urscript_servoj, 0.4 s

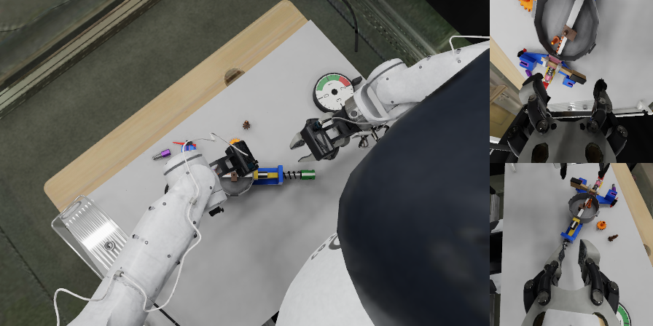R joints -43 -26 -4 -96 -59 -21 -11, 271 -133 118, 14 81 -57, 98 -17 0, 27. L joints 36 -66 -5 -87 55 -31 -66, 336 74 94, 6 -6 -100, -99 16 -6, 88. Camera 189 84 1082, 14 -12 -98, -63 -78 0
servoj([-0.7540, -0.4605, -0.0730, -1.6742, -1.0369, -0.3713, -0.1985]) # right
rq_move(198) # right
servoj([0.6352, -1.1510, -0.0920, -1.5186, 0.9657, -0.5384, -1.1476]) # left
rq_move(67) # left

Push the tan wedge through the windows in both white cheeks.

rq_move(199) # right
servoj([0.5530, -1.2051, -0.0113, -1.4436, 1.0617, -0.8040, -1.0335]) # left
rq_move(26) # left
